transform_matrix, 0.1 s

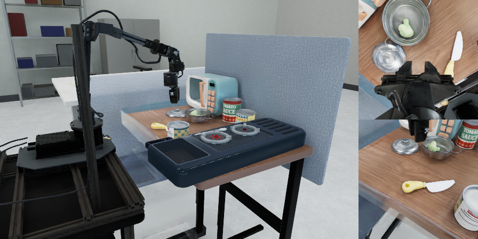R 314 22 82, 2 -3 -100, -57 -82 1, 27. Camera -82 -849 331, 41 86 -32, 90 -43 0
matrix: 0.820 -0.572 0.023 0.314 -0.571 -0.820 -0.030 0.022 0.036 0.012 -0.999 0.082; gripper: 0.027

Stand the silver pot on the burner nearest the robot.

matrix: 0.819 -0.574 0.004 0.333 -0.574 -0.819 -0.022 -0.001 0.016 0.016 -1.000 0.075; gripper: 0.026
